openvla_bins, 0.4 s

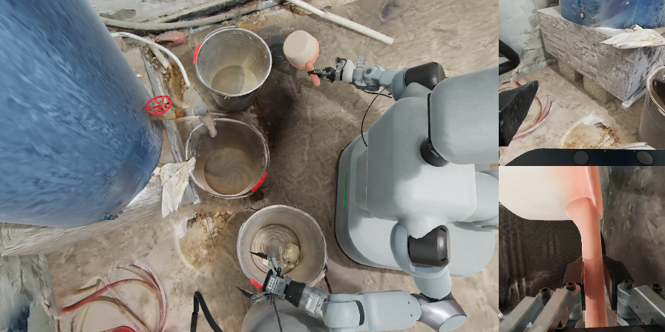R 291 -445 1503, -89 -17 43, 38 25 89, 17. L -22 303 926, -89 -29 35, 38 -90 24, 101. Camera 1516, 0 -24 -97

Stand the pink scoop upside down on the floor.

108 158 151 124 112 115 0 128 128 128 128 128 128 255
